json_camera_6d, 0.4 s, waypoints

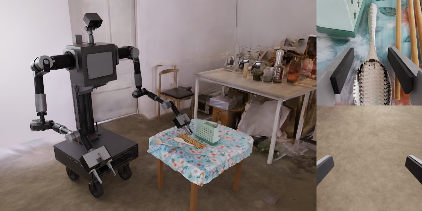R -276 388 1332, 57 79 -22, -65 26 -71, 82. L 262 225 2024, 52 83 -21, -66 24 -71, 36. Base. Camera 945, 0 -94 -34
{"right": {"position": [-0.276, 0.388, 1.332], "rotation": [0.506, -0.547, -0.667, -0.652, 0.265, -0.711], "gripper": 0.082}, "left": {"position": [0.262, 0.225, 2.024], "rotation": [0.538, -0.508, -0.673, -0.662, 0.240, -0.710], "gripper": 0.036}, "base": [0.000, 0.000, 0.000]}

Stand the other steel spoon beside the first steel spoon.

{"right": {"position": [-0.276, 0.388, 1.332], "rotation": [0.506, -0.546, -0.668, -0.652, 0.264, -0.711], "gripper": 0.082}, "left": {"position": [0.240, 0.218, 2.039], "rotation": [0.534, -0.510, -0.674, -0.664, 0.241, -0.708], "gripper": 0.040}, "base": [0.000, 0.000, -0.001]}
